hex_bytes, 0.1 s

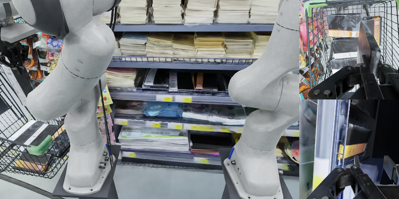R 456 591 908, -8 48 87, -4 -88 48, 44. L -536 377 749, -4 100 1, -40 0 -92, 14. Camera 700, -3 59 81, 100 5 0

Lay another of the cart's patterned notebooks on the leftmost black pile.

8008008008008008007E48348167C37DF7F1809FEC
